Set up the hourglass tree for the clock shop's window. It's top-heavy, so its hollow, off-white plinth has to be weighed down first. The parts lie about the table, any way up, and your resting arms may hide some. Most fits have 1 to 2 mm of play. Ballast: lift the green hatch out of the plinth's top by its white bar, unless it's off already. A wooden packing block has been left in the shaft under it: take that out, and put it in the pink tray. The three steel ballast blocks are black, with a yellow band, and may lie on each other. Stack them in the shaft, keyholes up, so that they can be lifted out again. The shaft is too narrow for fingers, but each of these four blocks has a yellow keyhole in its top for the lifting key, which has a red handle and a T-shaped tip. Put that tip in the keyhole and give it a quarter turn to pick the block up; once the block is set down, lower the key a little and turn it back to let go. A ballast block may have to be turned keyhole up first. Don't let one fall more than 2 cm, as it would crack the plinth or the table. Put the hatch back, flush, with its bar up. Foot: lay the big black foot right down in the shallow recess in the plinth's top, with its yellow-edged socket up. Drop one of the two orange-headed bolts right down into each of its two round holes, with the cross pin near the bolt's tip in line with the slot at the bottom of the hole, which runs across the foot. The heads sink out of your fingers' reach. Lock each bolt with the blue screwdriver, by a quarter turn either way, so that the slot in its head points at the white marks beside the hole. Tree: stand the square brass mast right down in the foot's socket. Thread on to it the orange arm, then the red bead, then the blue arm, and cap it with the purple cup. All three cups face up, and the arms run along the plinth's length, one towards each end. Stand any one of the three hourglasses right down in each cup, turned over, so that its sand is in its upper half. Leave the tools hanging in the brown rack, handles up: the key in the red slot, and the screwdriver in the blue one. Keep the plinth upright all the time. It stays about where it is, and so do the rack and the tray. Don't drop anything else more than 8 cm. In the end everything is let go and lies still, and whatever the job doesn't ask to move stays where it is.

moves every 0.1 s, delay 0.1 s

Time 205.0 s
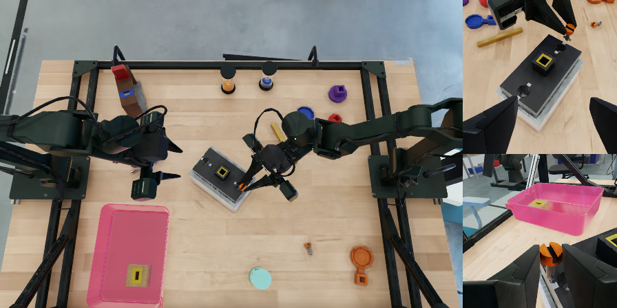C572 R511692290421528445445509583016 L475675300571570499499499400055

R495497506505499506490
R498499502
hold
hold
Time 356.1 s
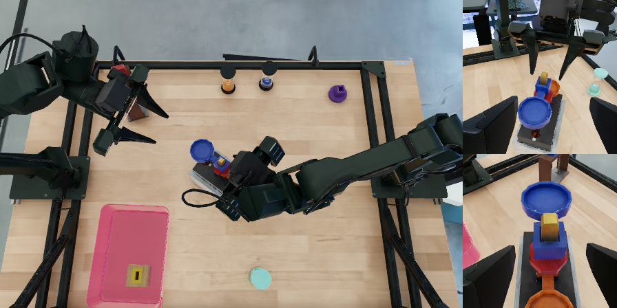C572 R502675298434558548558498581053 L468650311585542468465499406055

R505495496
R501497499
hold
hold
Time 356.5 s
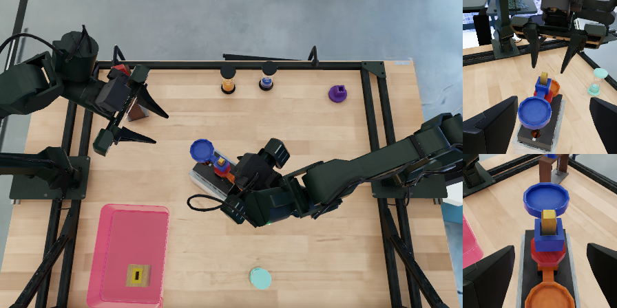C572 R503673297434557548559499581054 L468650311585542468465499406055

hold
hold
R503503502500499497500
R512511509502495489500
R524522517503490480500
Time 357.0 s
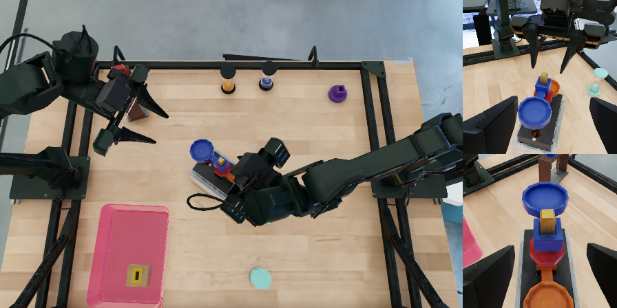C572 R504674298435559548558497582054 L468650311585542468465499406055

R537530522503486473500
R546534521501484470500
R550532519498484471500
R549528514496485474500
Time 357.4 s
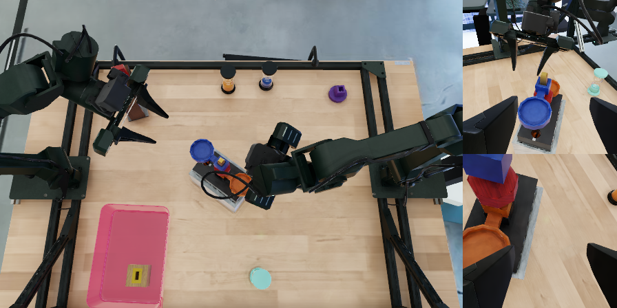C572 R520686306452579539536477590054 L468650311585542468465499406055

R542521509495487479500
R528513504496492487500
R512505501498496495500
R502501500
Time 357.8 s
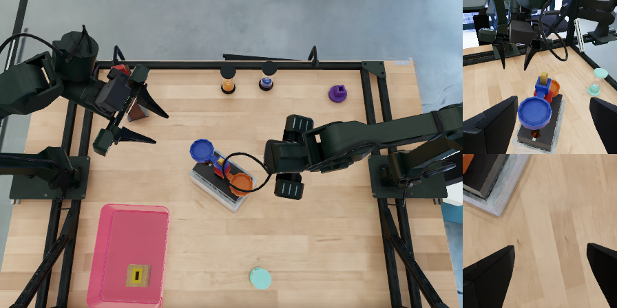C572 R534693310468591528516476596054 L468650311585542468465499406055

hold
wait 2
R501501504501500499500
R502504512502500496500
R503508524504500493500
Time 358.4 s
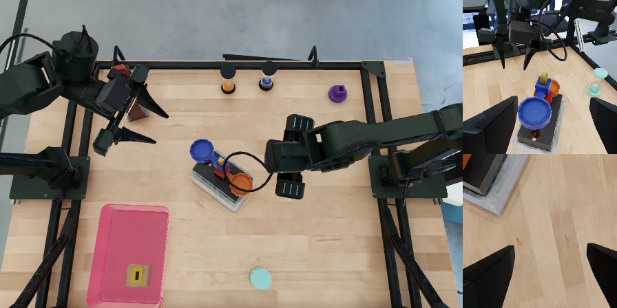C572 R535693310469591528516475596054 L468650311585542468465499406055

R506511536505500489500
R511514545506499485500
R516516552505498482500
R522518557503498480500
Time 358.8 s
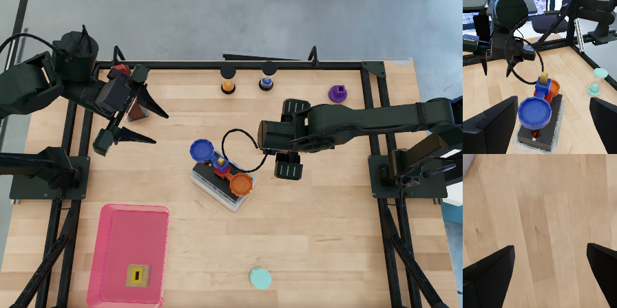C572 R538698325484593534510467594054 L468650311585542468465499406055

R529519560501498478500
R536520560498498476500
R542519557495498477500
R546519552492498478500
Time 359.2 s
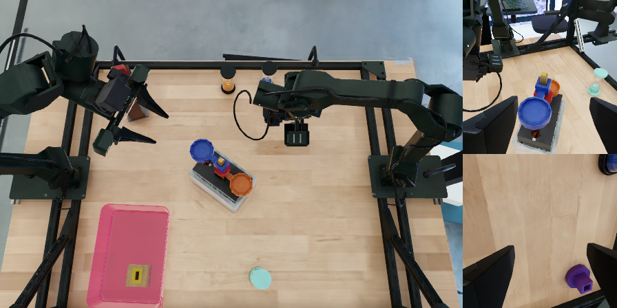C572 R550706349512593534496466594054 L468650311585542468465499406055

R548518546490498480500
R549516539488498481500
R548514532487498484500
R543512525487498488500
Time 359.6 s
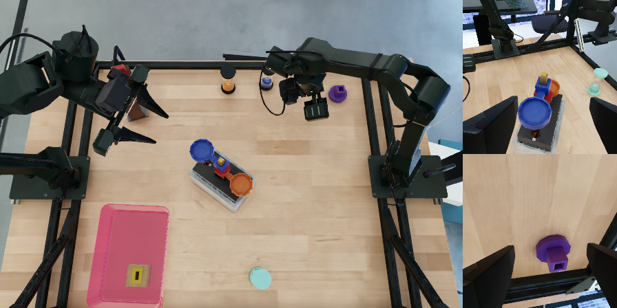C572 R569713367536591522486482597054 L468650311585542468465499406055

R537510518488499491500
R527506512491499494500
R516504506495500496500
R506501503
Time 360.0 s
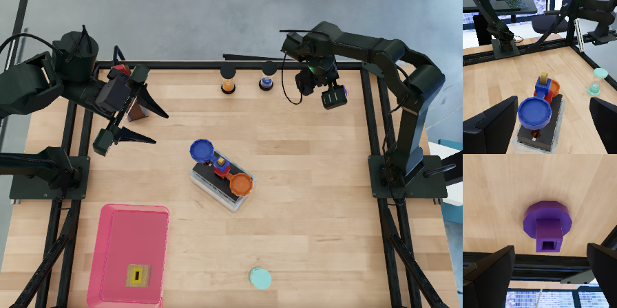C572 R582716374547588509483498599054 L468650311585542468465499406055

hold
hold
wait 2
R502504500501501497500
R503508501501502493500
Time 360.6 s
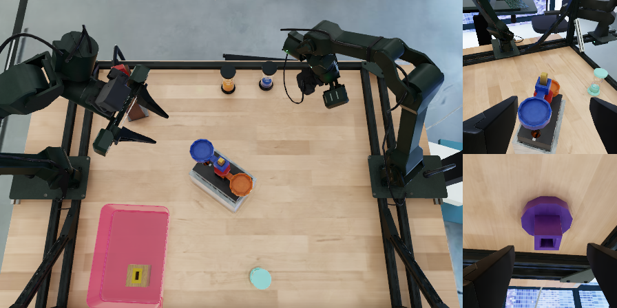C572 R583717374548587509483499599054 L468650311585542468465499406055

R504511500502503491500
R505511501502503491500
R506511500501502494500
R508511501
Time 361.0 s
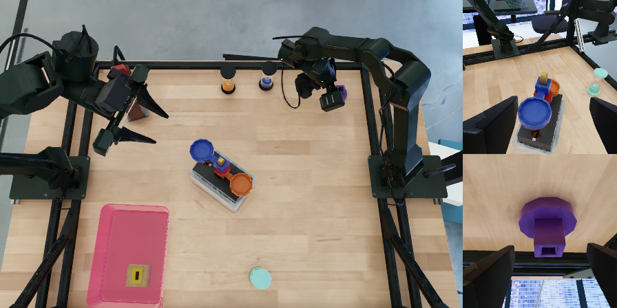C572 R585721375558581509487498599054 L468650311585542468465499406055

R509511501
R508512501
R505507500
R504504500
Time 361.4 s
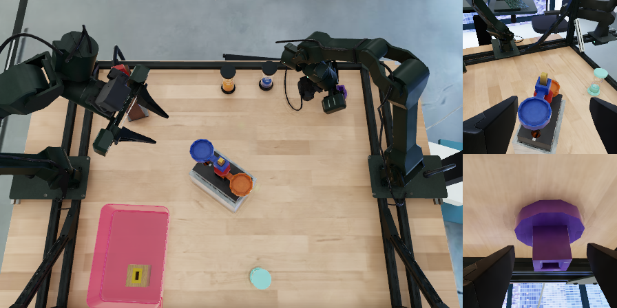C572 R588725375559581509488498599054 L468650311585542468465499406055

R503503500
R504505501
R503505501
R502503500
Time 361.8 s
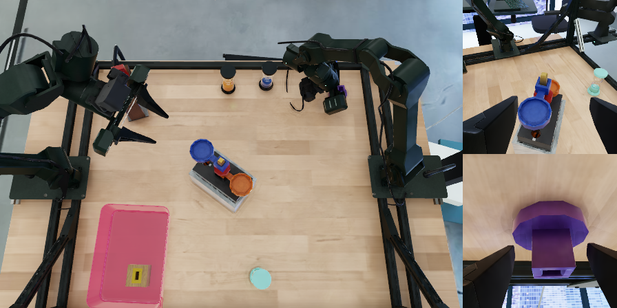C572 R589727375559581509488498599054 L468650311585542468465499406055

hold
R500500500500500500460
R500500500500500500460
R500500500500500500460
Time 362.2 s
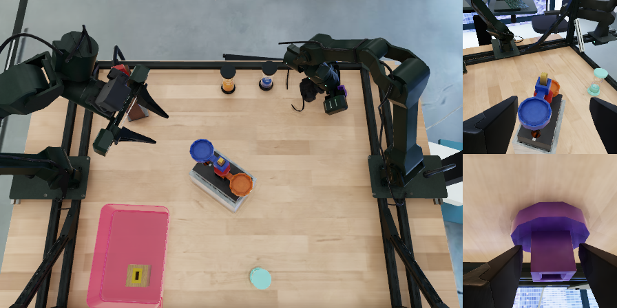C572 R590727375559581509488498599034 L468650311585542468465499406055

R500500500500500500475
R500500499500500500475
R500500500500500500475
R500495500
R500490500
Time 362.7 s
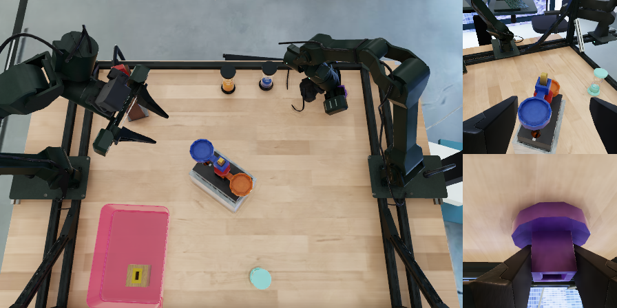C572 R590727375559581509488498599026 L468650311585542468465499406055

R501487499
R501487499
R500487500
R500488500
